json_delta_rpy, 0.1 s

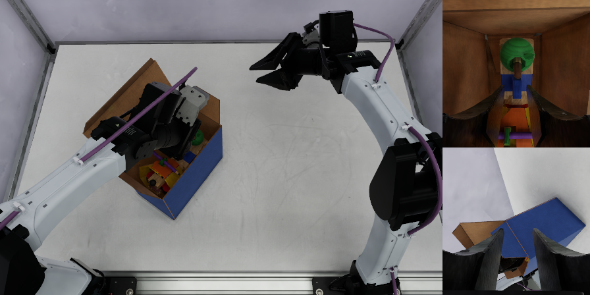R 475 -85 221, 44 74 -51, -27 -44 -86, 37. L 324 95 148, 49 -37 -79, -60 -80 1, 28. Camera -25 -3 869, 42 1 -91, 0 -100 -1

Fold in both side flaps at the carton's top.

{"right": {"grip": 0.24}, "left": {"position": {"x": -2.0, "y": 0.9, "z": 14.0}}}
